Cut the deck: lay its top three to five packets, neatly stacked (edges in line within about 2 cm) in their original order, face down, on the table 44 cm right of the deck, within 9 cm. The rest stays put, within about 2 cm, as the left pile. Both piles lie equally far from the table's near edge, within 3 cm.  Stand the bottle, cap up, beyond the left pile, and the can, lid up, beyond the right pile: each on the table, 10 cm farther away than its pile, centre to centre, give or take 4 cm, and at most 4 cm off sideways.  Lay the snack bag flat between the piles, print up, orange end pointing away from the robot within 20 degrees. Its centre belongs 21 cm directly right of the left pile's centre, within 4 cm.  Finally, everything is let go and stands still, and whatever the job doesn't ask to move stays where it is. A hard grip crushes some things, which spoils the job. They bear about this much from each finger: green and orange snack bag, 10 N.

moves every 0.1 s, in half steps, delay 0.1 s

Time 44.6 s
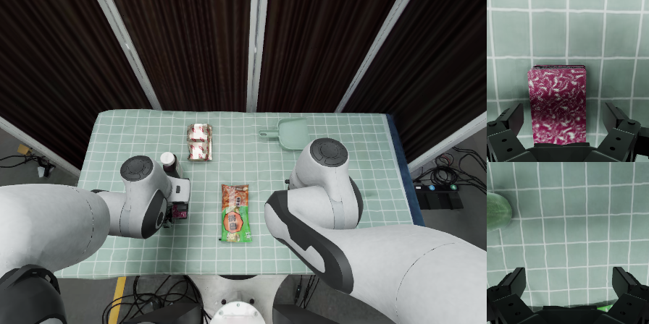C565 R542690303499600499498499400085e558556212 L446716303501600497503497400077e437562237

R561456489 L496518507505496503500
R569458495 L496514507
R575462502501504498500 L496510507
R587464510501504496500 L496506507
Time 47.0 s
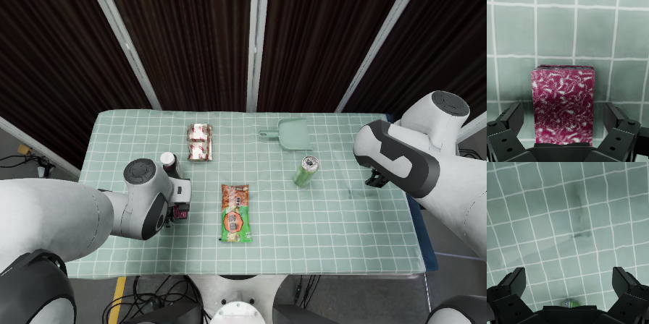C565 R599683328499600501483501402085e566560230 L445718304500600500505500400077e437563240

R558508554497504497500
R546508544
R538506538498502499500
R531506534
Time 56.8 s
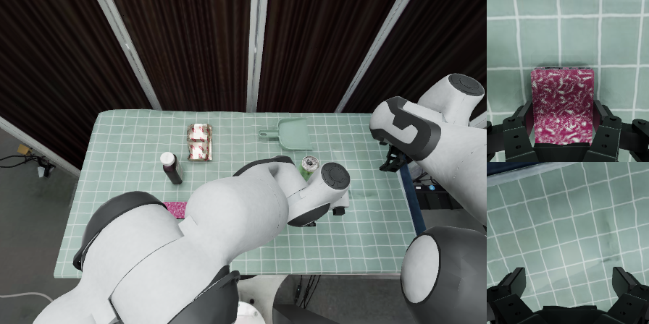C565 R613685339500600500479500402085e569567244 L555720304500600500500500400054e476586252

L502504501
hold
hold
L498498500
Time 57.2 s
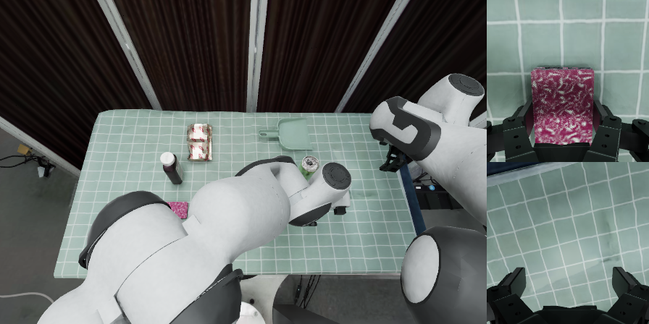C565 R613685339500600500479500402085e569567244 L555721304500600500500500400054e477587253

L498496500
hold
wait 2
L498498499
L498500499
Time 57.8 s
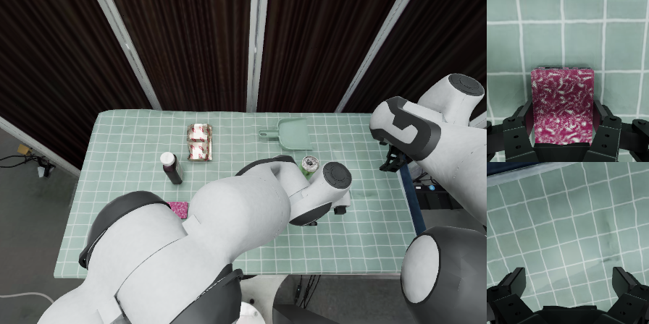C565 R613685339500600500479500402085e569567244 L555720304500600500500500400054e477587253

hold
hold
hold
L500500500498502500519
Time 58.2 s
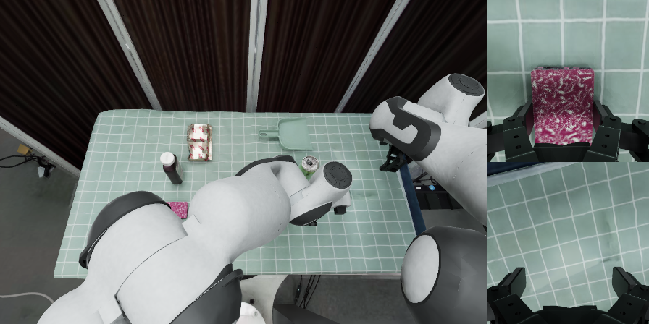C565 R613685339500600500479500402085e569567244 L555720304500600500500500400054e477587253

L500500500498502500519
L500500500500502500519
L500500500500502498512
hold
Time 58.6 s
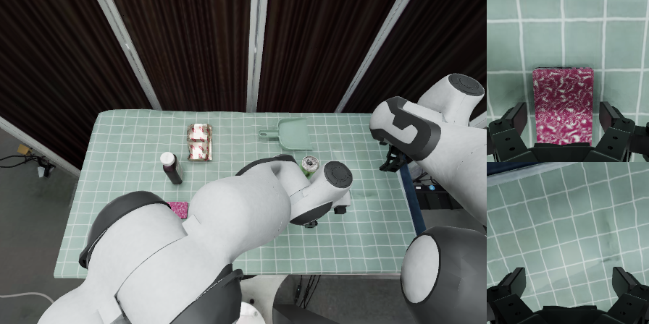C565 R613685339500600500479500402085e569567244 L555720304499600500500500400072e477587253

hold
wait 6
L500488498
L500476498
L497446497
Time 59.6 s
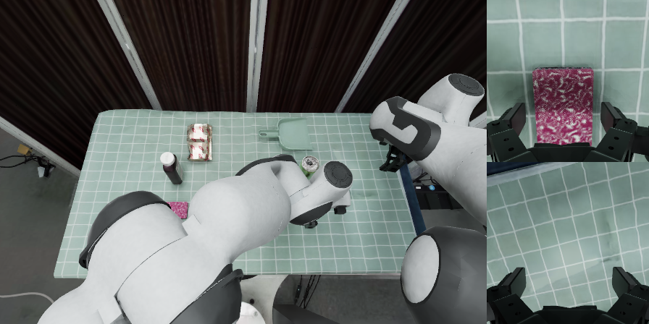C565 R613685339500600500479500402085e569567244 L555720304499600500500500400073e477586252

L492416494
L466386479
L435366462
L406360445
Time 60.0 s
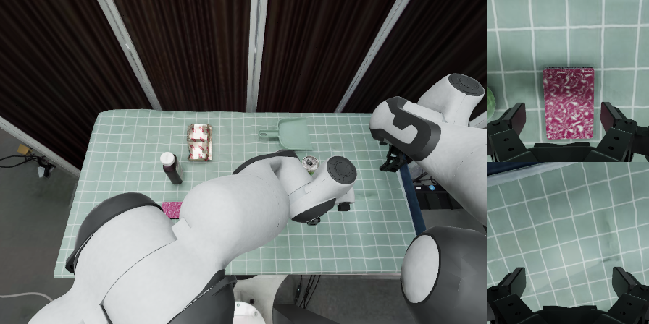C565 R613685339500600500479500402085e569567244 L555712306501600501499501400073e474582250

L417394446
L407398440
L401398434
L392390430
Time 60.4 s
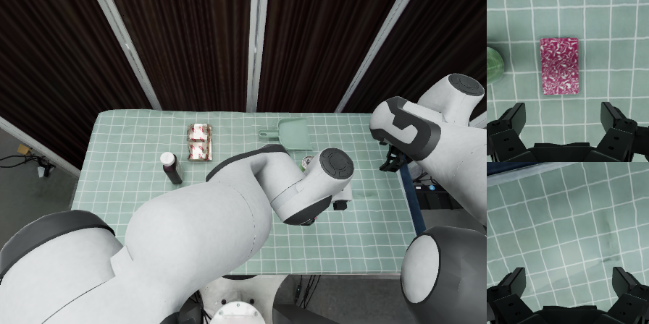C565 R613685339500600500479500402085e569567244 L546696302501600502499502400073e464570240

L383378428
L407404440
L405404439
L404404435
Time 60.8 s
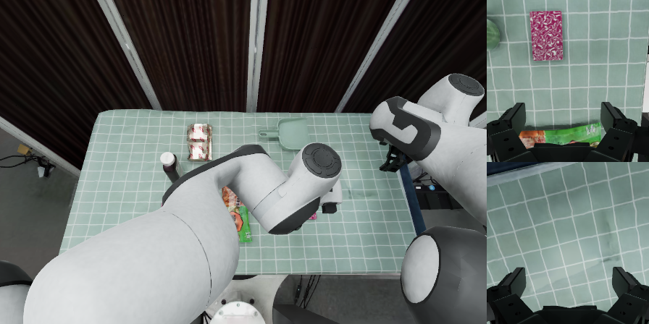C565 R613685339500600500479500402085e569567244 L534681296500600501499501400073e454561227

L397396431
L402398436
L409404440
L433436453
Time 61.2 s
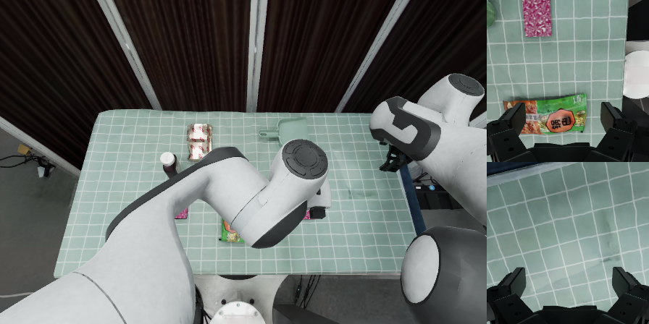C565 R613685339500600500479500402085e569567244 L522667290499600501499501400073e446556212

L456464463
L472488472
L482500478494498499500
L487504481494498499500
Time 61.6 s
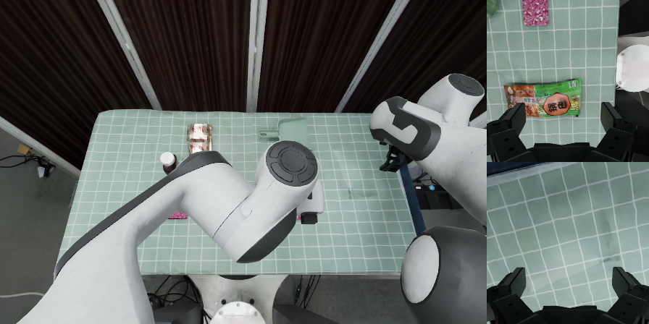C565 R613685339500600500479500402085e569567244 L517661286499600502499502400073e441555203

L490500484494498499500
L492498485494498499500
L492498485494498499500
L492498485494498499500
L492498485494498499500
L492498485495498497500
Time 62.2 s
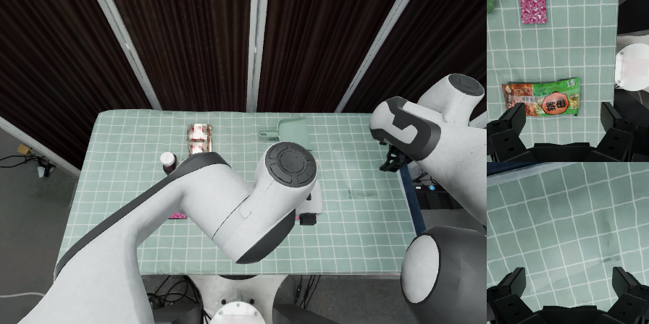C565 R613685339500600500479500402085e569567244 L516662286499600502499502400073e441555203

L493496489
L494496491
L494496493
L494496493
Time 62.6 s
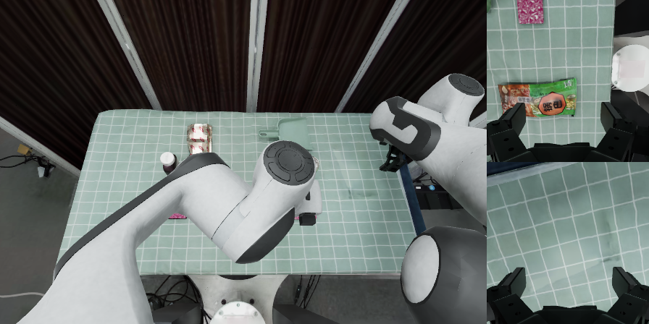C565 R613685339500600500479500402085e569567244 L516662285499600500500500400073e440555203

L494496493
L494496493
L494496493
L492498494
L493498496
L495498497
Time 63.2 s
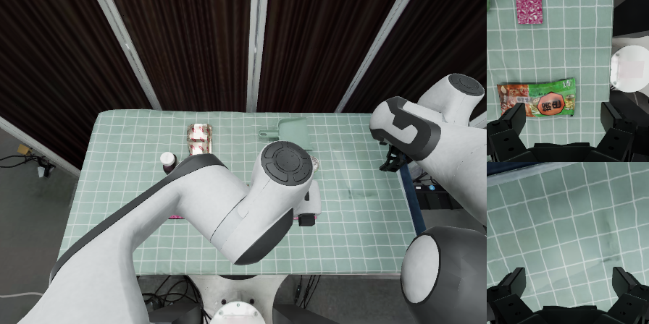C565 R613685339500600500479500402085e569567244 L516661285500600500500500400073e440555202

hold
hold
hold
hold
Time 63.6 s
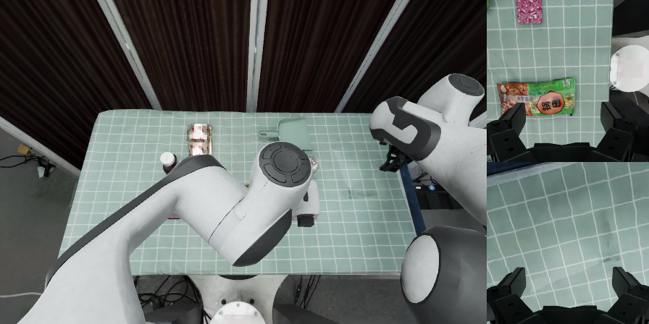C565 R613685339500600500479500402085e569567244 L515661284500600500500500400073e440555201

hold
hold
hold
hold
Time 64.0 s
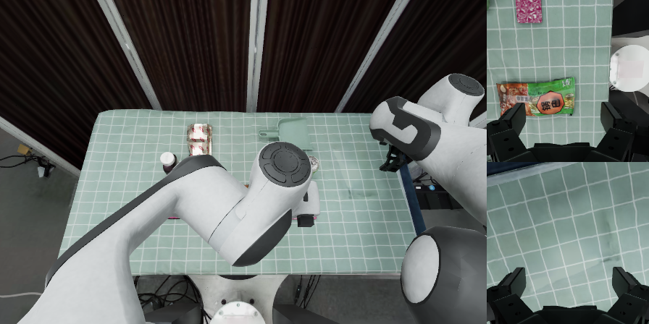C565 R613685339500600500479500402085e569567244 L515661284500600500500500400073e440555201

hold
hold
hold
hold
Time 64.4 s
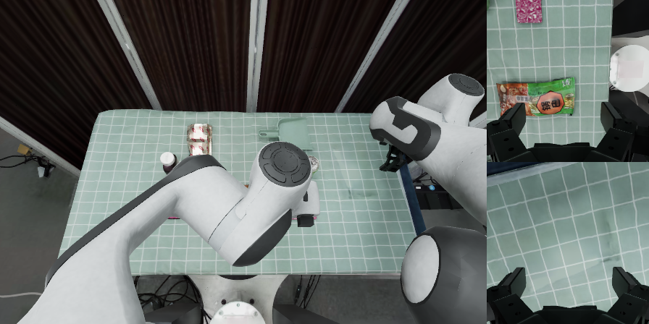C565 R613685339500600500479500402085e569567244 L515661284500600500500500400073e440555201

hold
hold
hold
hold
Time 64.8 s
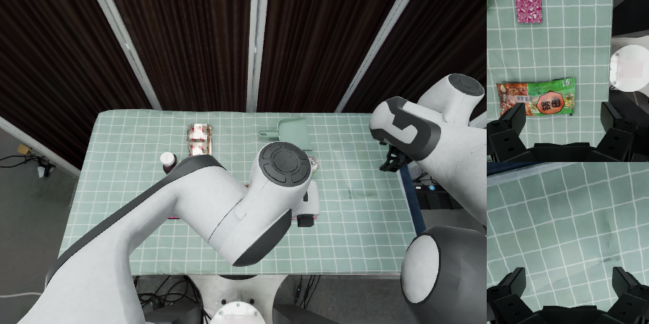C565 R613685339500600500479500402085e569567244 L515661284500600500500500400073e440555201

done
